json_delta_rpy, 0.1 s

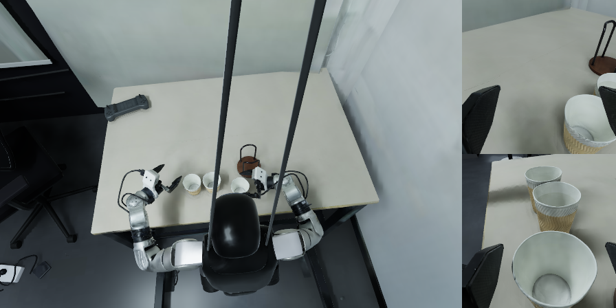R 269 -40 100, 18 93 -31, 98 -20 -2, 82. L 317 221 159, 76 -62 -20, -63 -77 1, 81. Camera -131 16 1049, 49 -2 -87, -8 -100 -2

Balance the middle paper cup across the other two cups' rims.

{"right": {"position": {"x": 0.4, "y": 1.5, "z": -3.6}, "grip": 1.00}, "left": {"grip": 1.00}}
